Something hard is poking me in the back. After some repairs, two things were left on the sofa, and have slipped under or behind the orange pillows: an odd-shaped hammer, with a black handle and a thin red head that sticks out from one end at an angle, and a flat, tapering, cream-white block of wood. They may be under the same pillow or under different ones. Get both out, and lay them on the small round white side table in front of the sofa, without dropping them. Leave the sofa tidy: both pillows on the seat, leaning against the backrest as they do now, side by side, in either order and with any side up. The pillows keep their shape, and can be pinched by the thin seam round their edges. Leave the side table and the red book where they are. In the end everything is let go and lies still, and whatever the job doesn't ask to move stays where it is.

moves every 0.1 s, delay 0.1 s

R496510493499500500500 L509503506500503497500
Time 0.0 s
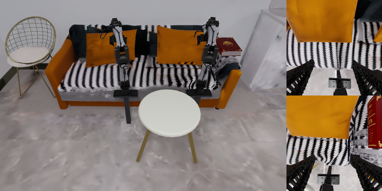C543 R624689609500587550600499500094 L445689611497587549600503500094

R492520486498500500500 L518505513499507494500
R485537473497500499500 L538510527498514488500
R479543465499499498500 L555513539498519483500
R477550460502499498500 L568512547500522480500
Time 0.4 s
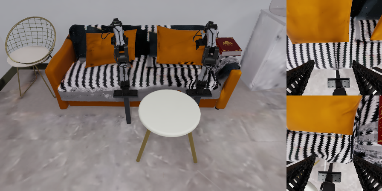C543 R620700603498590544600501503094 L451693614506589545600498492094

R479553461504499498500 L573506550503522479500
R481555464507498499500 L575502551505521478500
R482554468509497500500 L576501552506520478500
R486542478509498501500 L577503552505519477500
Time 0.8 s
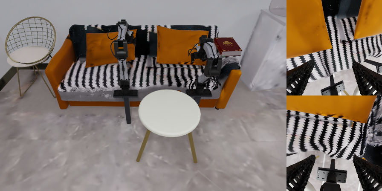C543 R610721587496591542599500510094 L473700627531588536593480469094

R490529488509499502500 L577504552505519476500
R496511500508501501500 L576506552505518474500
R500503505506503501500 L575508553504517473500
R502496507505503500500 L572510554504516471500
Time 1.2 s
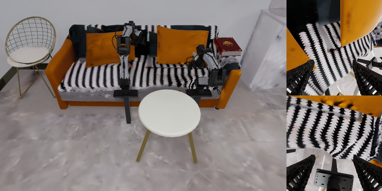C543 R606732580493588546599501515094 L496708642553580527580462454094

R502496506504503500500 L570512556504516469500
R502497504503502500500 L563515554503515467500
R502497504503502500500 L558516552503515466500
R502497503503501500500 L546509541503513470500
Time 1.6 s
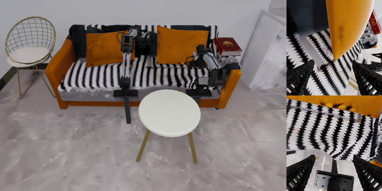C543 R606731581493588548599501513094 L515719659575564518562443446094

R501499502 L536501530504511475500
L525489515504508482500
L517481507505506487500
L513481502504505491500
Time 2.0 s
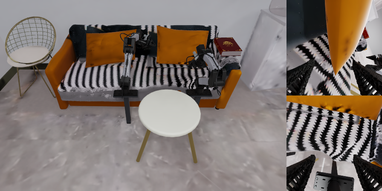C543 R607731582493586550599500513094 L523726668586549513547432443094

L510485500503505493500
L509488499502504494500
L509490499501504495500
L507494499500503496500
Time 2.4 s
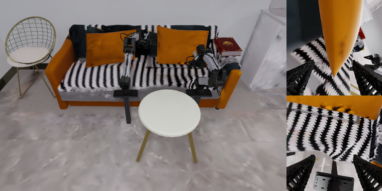C543 R607731582493586550599500513094 L525723668589545512542432440094

L505497500500502498500
L502502499
L500504500
L499503500
